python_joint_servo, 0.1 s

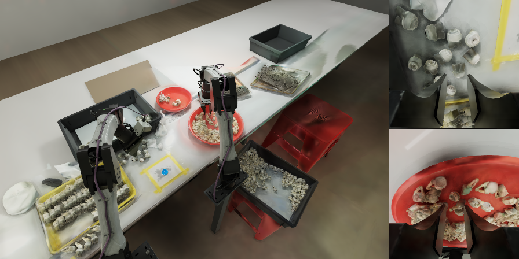R joints -31 129 109 -66 0 1, 361 -461 47, 6 -3 -100, -52 -85 -1, 28. L joints -30 138 126 -75 22 62, 385 -11 53, -16 -35 -92, -99 7 14, 31. Camera -211 120 837, 50 -42 -76, -65 -76 0
right.servo_j([-0.535, 2.249, 1.904, -1.157, -0.006, 0.019])
right.gripper.move(0.028)
left.servo_j([-0.519, 2.414, 2.199, -1.314, 0.388, 1.090])
left.gripper.move(0.031)

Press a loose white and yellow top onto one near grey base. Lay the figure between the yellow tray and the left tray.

right.servo_j([-0.533, 2.264, 1.900, -1.166, -0.011, 0.021])
right.gripper.move(0.027)
left.servo_j([-0.521, 2.461, 2.203, -1.316, 0.388, 1.086])
left.gripper.move(0.030)
